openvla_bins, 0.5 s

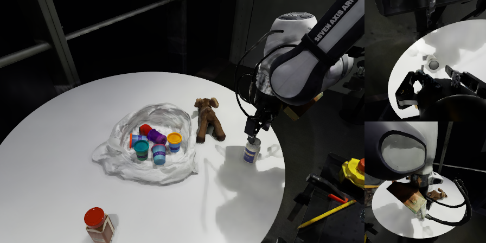R 232 39 709, 0 76 65, -73 44 -52, 73. Camera 608, 0 -76 -65

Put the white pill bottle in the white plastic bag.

128 140 138 128 128 128 94
